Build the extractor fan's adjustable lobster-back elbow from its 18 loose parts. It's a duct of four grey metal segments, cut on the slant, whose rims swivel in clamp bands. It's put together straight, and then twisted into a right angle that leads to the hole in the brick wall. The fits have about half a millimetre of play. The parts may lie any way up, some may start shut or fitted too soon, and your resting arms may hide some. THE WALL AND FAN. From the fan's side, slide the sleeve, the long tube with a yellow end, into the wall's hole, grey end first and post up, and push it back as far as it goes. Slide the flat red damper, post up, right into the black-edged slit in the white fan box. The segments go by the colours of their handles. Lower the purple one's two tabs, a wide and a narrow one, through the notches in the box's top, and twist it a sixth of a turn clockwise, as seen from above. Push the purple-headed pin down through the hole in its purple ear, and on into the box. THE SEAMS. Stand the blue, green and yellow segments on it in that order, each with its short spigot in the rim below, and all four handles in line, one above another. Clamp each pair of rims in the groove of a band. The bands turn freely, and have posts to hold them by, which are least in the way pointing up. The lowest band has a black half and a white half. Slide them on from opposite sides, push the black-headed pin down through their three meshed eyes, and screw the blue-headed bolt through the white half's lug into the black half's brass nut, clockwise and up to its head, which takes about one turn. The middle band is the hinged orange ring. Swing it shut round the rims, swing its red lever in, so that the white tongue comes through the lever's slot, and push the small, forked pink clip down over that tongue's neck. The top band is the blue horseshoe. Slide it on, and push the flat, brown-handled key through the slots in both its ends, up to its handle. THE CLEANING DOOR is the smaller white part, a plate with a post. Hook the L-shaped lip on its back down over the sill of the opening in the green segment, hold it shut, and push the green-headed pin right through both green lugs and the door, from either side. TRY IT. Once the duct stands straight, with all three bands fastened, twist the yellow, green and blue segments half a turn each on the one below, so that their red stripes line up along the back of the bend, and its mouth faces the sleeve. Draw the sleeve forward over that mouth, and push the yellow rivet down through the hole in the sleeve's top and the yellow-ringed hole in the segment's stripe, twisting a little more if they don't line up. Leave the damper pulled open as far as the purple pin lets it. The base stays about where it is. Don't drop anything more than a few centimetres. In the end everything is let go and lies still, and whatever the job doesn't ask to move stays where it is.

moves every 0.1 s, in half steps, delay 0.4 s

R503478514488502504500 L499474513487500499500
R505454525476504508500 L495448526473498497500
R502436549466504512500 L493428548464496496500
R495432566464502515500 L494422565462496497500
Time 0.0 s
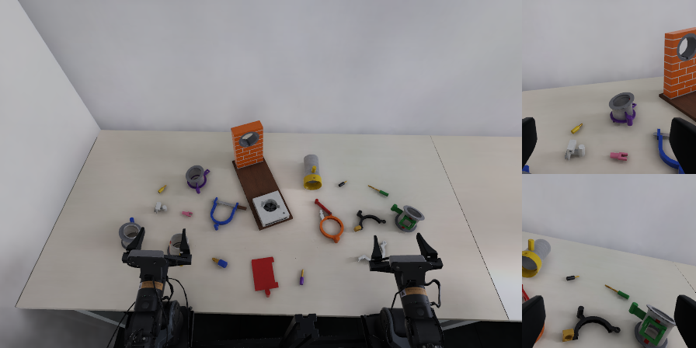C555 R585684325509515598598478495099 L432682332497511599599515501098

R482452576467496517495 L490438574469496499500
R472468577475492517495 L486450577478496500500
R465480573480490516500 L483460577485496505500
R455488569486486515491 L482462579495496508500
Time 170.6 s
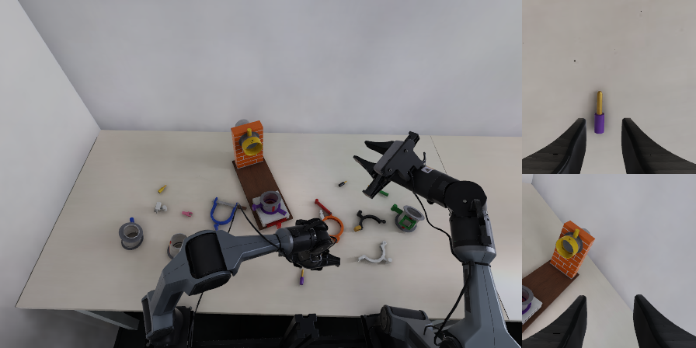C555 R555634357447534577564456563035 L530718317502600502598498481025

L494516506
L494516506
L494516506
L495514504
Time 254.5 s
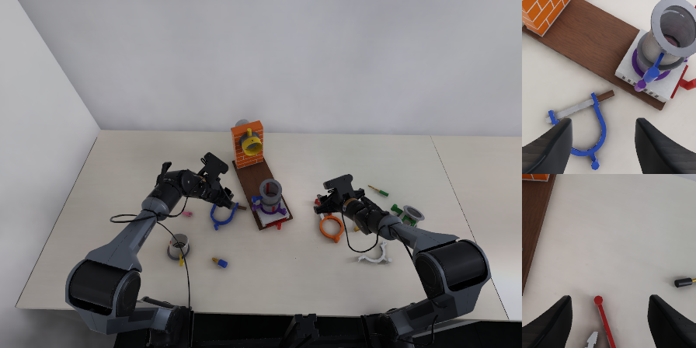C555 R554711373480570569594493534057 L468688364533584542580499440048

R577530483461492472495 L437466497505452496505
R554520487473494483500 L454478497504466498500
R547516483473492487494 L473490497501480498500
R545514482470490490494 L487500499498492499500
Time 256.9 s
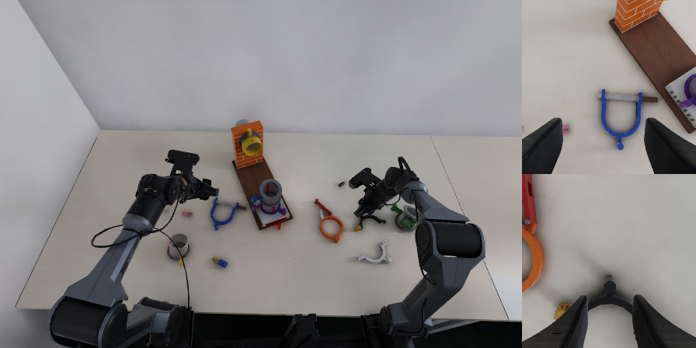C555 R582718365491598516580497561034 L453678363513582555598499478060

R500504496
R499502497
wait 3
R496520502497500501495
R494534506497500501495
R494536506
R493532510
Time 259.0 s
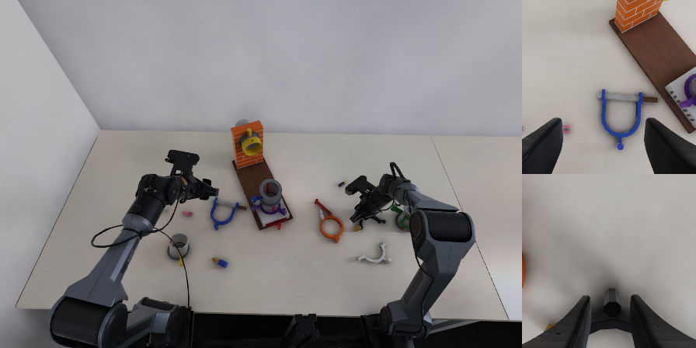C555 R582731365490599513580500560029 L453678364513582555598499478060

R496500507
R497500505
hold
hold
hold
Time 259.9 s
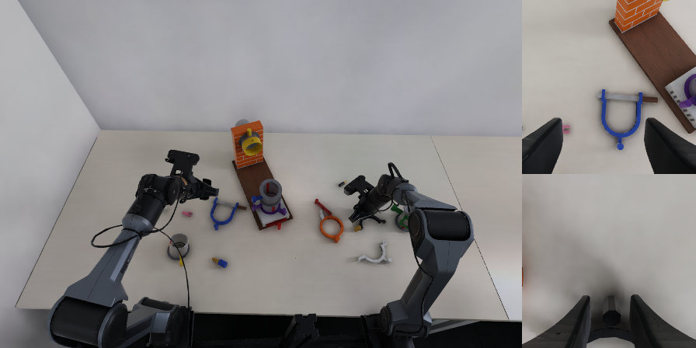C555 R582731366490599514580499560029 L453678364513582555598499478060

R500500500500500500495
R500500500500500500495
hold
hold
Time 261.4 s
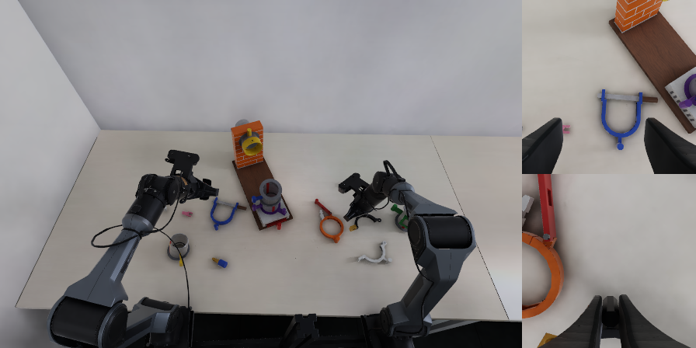C555 R572723363489599513578501563012 L453678364513582555598499478060

R433482459
R435482460499496497490
R435484460501496498490
R432486461501494498490
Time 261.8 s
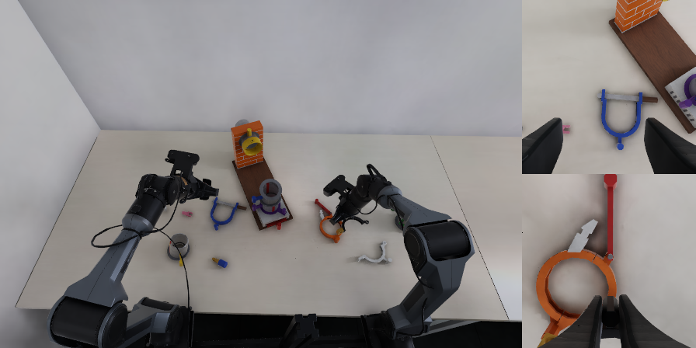C555 R560721358489599512576501565012 L453678364513582555598499478060

R436488463501494498490
R434490466
R431492467504496498490
R431492470504496498490
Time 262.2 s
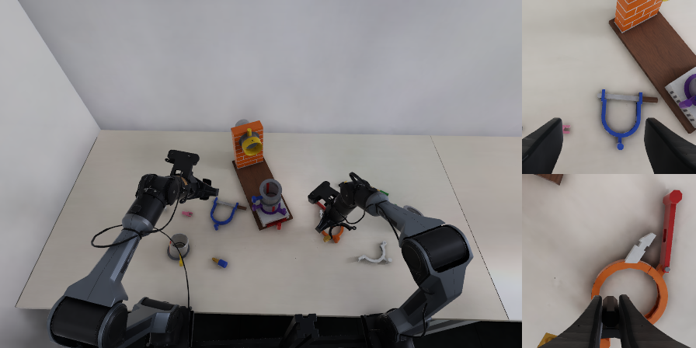C555 R546719350489599510573501569012 L453678364513582555598499478060

R428496475504496500490
R425498480504496500490
R424500484504496500490
R423502483506496502490
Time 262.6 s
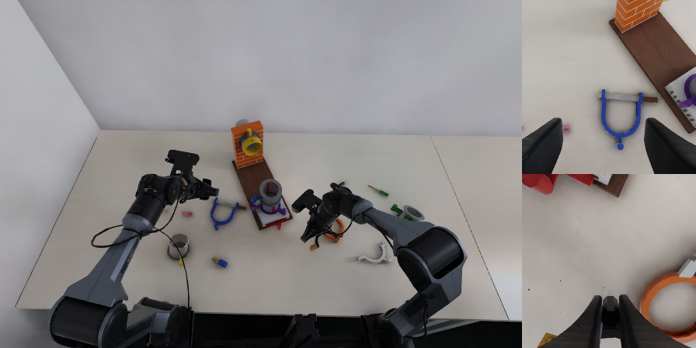C555 R534719343490599509570501571012 L453678364513582555598499478060

R421504482506496502490
R423506483507496504490
R422506480507496504490
R423506476507496504490
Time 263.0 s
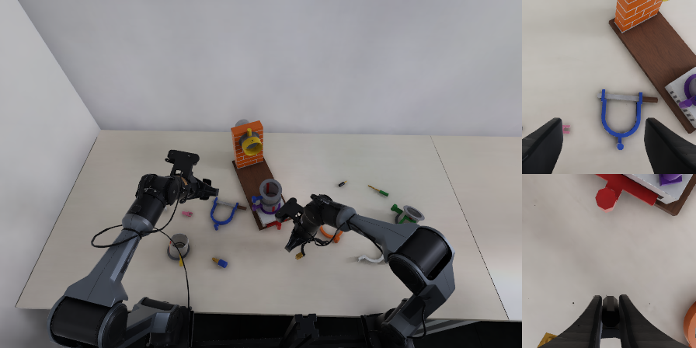C555 R523721338490599508568501573012 L453678364513582555598499478060

R427504477507496504490
R448500488505498503490
R458500492505498503490
R462500492505498503490
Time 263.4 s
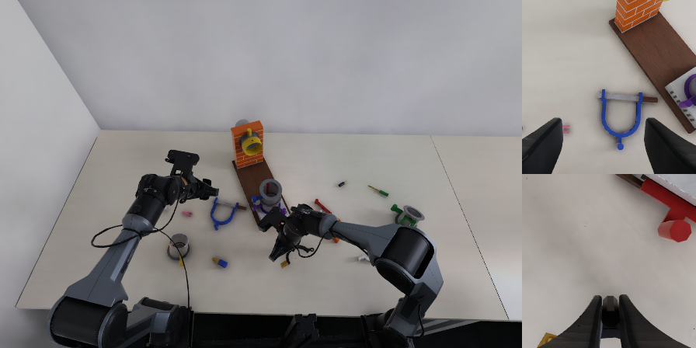C555 R511724333489599508566501575012 L453678364513582555598499478060

R464502493505498503490
R464500493507498504490
R471498498507500504490
R477500502505500503490
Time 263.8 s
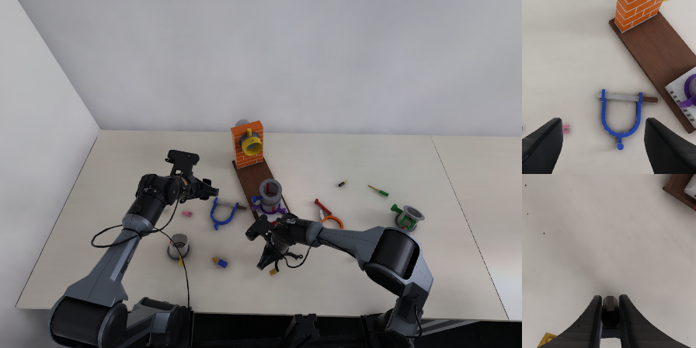C555 R504726328489599508564501577012 L453678364513582555598499478060

R484504506505500503490
R487506508505500503490
R487508508505500503490
R490510508
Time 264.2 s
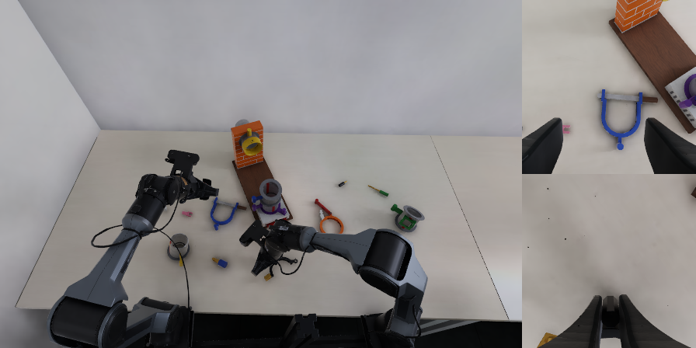C555 R501727326489599509564501577012 L453678364513582555598499478060

R493506507
R496500507
R496496507
R498496506
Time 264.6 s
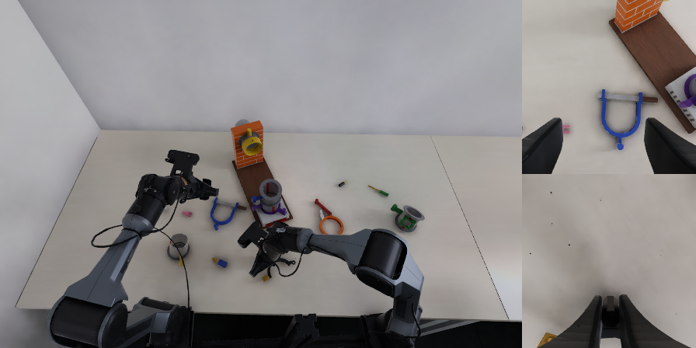C555 R499730326488599509564501577012 L453678363513582555598499478060

R498496506
R498496506
R498496506
R498496503
hold
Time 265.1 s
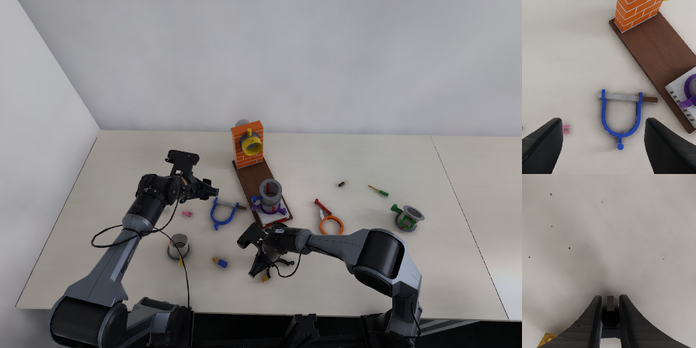C555 R499730326488599510564500577012 L453678363513582555598499478060

hold
hold
hold
hold
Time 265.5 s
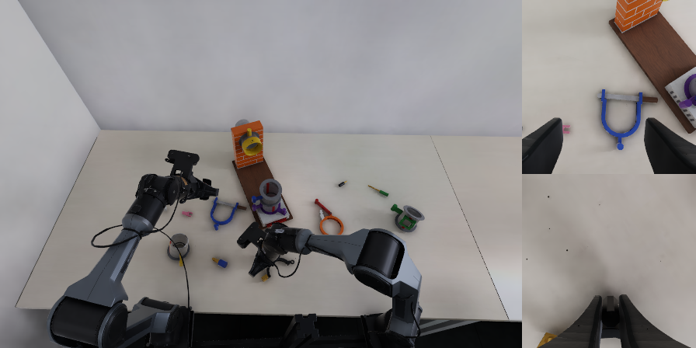C555 R499730327488599511564500577012 L453678363513582555598499478060

R499500502
R499502502
R500506500500502500490
R501508498
R501508498
R504508498
R504508498
R504508498
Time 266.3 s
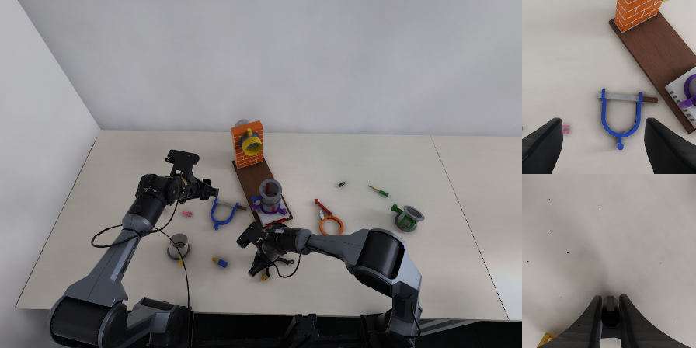C555 R499730327487598511564500576012 L453678363513582555598499478060

R504508498
R504506498
R504504498
R504504498
hold
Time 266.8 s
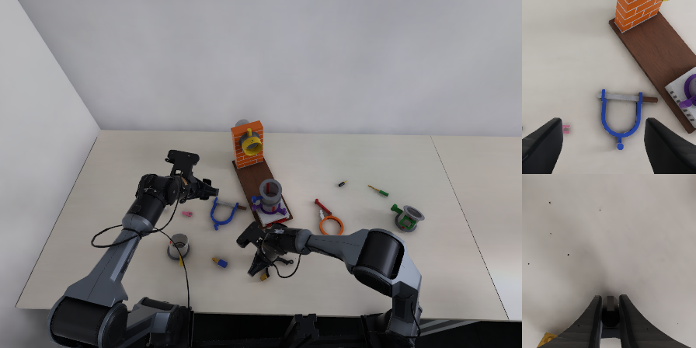C555 R498730327487598511565500576012 L453678363513582555598499478060

hold
hold
hold
R500500500501500498514
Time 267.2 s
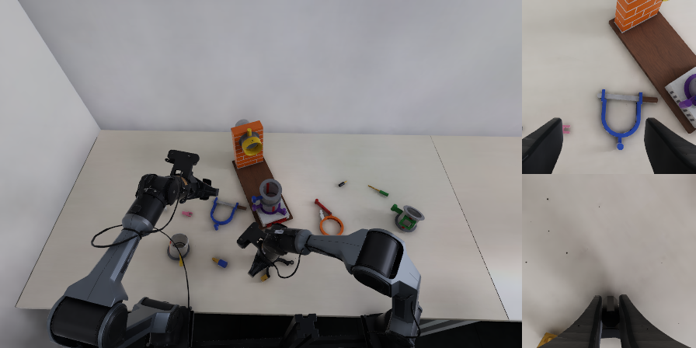C555 R499731327488599511565500576012 L453678363513582555598499478060

R500500500501500498514
R500500500500500500511
hold
hold
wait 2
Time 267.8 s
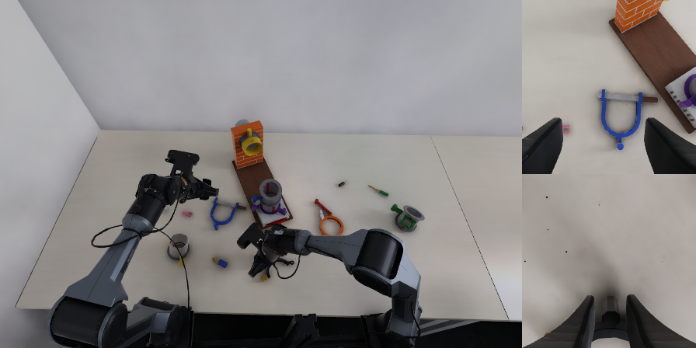C555 R499731327488599511565499576024 L453678363513582555598499478060

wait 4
R505470503501502503500 L520516494498512503500
R511440505 L541532488495526504500
R511442505502502504500 L541530488495524504500
R518438524507506514509 L546536484494528501495
R522434543514508523509 L551538483494530501495
R523440546514508526505 L547536483497530501500
